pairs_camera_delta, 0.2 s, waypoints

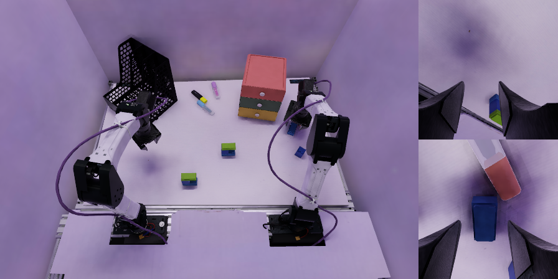R 405 -70 1105, 16 22 96, 91 35 -23, 60. L -241 18 936, -20 30 93, 74 -58 34, 43. Camera 952, -2 -52 -86

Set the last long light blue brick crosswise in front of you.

R: position x=+0 y=+9 z=+5 rotation rx=-0.5 ry=+0.2 rz=+0.0 grip=-1 | L: position x=+0 y=+0 z=+0 grip=+1
